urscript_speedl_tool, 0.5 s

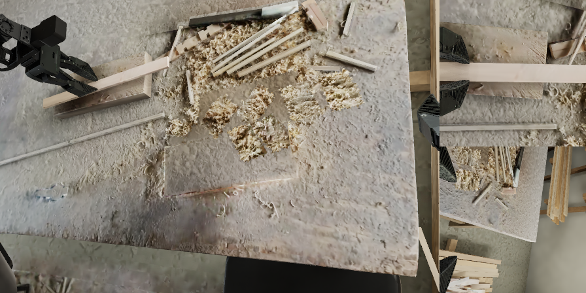R 134 498 220, -17 59 79, 98 2 19, 95. L -619 647 434, 16 99 2, 11 0 -99, 25. Camera 715, -36 88 30, 92 38 0

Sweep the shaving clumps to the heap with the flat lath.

speedl(in_tool([0.000, 0.000, 0.000, 0.00, 0.00, 0.00]), a=5) # right
rq_move(0) # right
speedl(in_tool([-0.005, -0.001, 0.024, 0.00, 0.00, 0.00]), a=5) # left
rq_move(255) # left
